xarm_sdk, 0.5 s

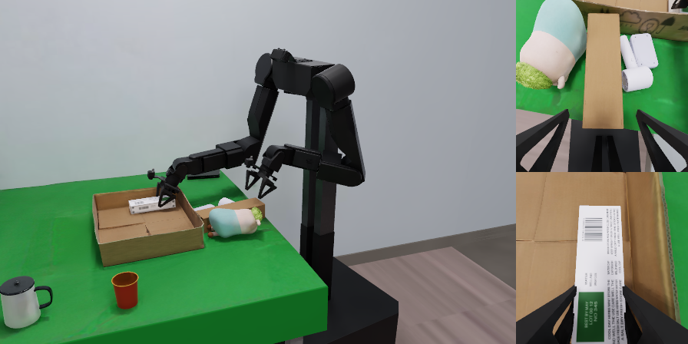R 643 -224 36, 55 -11 -83, -16 -99 2, 53. L 339 23 106, 58 -1 -82, 0 -100 1, 99. Base. Camera 1212 1541 827, -48 -81 -34, -86 51 0
right.set_servo_cartesian([642.7, -224.2, 36.2, 178.4, -34.1, -8.4])
right.set_gripper_position(453)
left.set_servo_cartesian([339.3, 23.3, 106.4, 179.5, -35.1, 0.2])
left.set_gripper_position(841)
base.move(0.0, 0.0, 0.0)

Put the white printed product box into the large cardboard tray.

right.set_servo_cartesian([643.5, -220.9, 34.3, 179.0, -33.8, -8.7])
right.set_gripper_position(414)
left.set_servo_cartesian([339.3, 23.4, 106.4, 179.4, -35.1, 0.2])
